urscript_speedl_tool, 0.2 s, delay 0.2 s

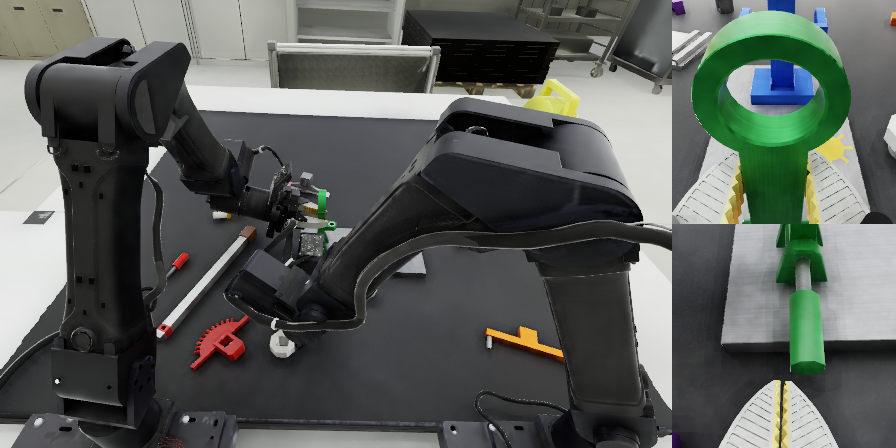R -27 486 413, -1 56 83, 100 4 -2, 0. L -14 431 516, 97 26 0, 0 1 -100, 22. Camera 522, 2 65 76, 100 -4 0

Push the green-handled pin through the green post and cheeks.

speedl(in_tool([-0.006, 0.002, 0.001, -0.02, 0.01, -0.02]), a=5) # right
rq_move(255) # right
speedl(in_tool([0.000, 0.000, 0.000, 0.00, 0.00, 0.00]), a=5) # left
rq_move(196) # left
